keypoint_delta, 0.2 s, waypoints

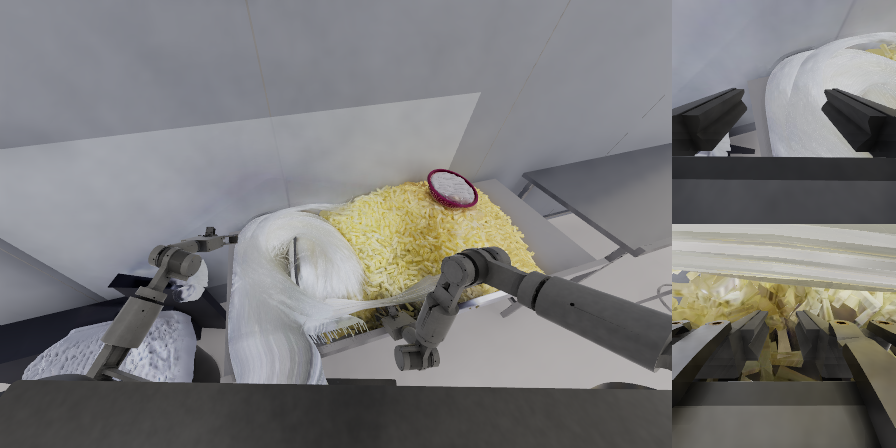R 194 953 383, -18 73 66, 95 -4 30, 29. L -456 732 595, 2 68 74, 100 -1 -1, 74. Base. Camera 989, 0 74 67, 100 0 0

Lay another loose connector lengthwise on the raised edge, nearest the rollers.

R501501499505499501496499499 L500500500500499500500499500 B500500500
